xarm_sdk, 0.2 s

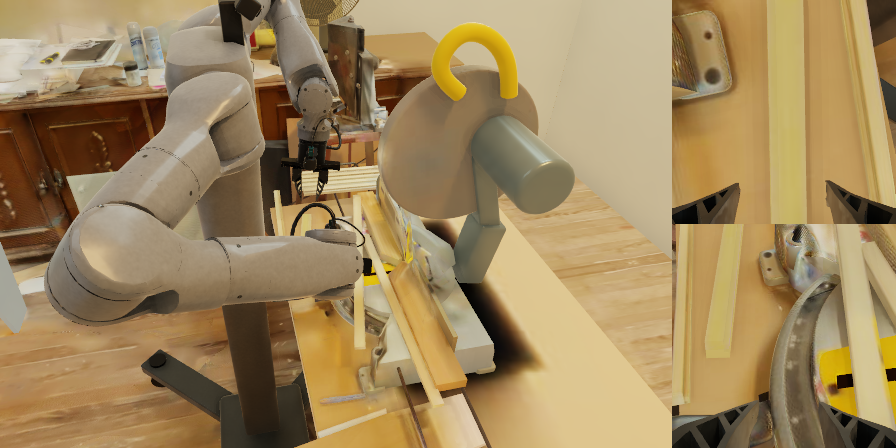R 174 -164 144, 18 72 -67, 97 -25 0, 24. L 178 156 102, -11 -15 -98, -98 20 8, 35. Camera 24 -890 793, 17 79 -59, 98 -21 0
right.set_servo_cartesian([173.6, -163.8, 144.5, -179.7, -47.7, 75.1])
right.set_gripper_position(264)
left.set_servo_cartesian([178.1, 156.4, 102.0, 175.6, -9.9, -100.9])
left.set_gripper_position(375)

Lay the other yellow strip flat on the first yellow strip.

right.set_servo_cartesian([173.6, -163.7, 144.5, -179.7, -47.7, 75.1])
right.set_gripper_position(260)
left.set_servo_cartesian([181.1, 156.9, 104.9, 175.9, -10.2, -100.6])
left.set_gripper_position(381)
